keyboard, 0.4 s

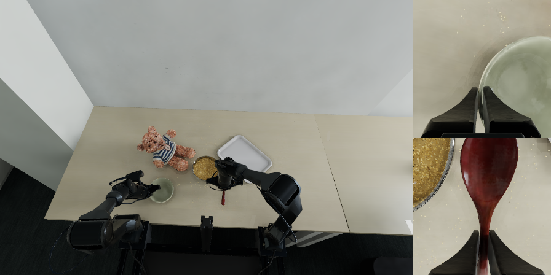R 87 987 374, 2 100 -2, 100 -2 -6, 9. L -267 1002 351, 19 95 25, 94 -25 21, 5. Camera 1050, 0 83 56, 100 -1 0

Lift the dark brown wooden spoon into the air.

R> a1 x9 L> x5
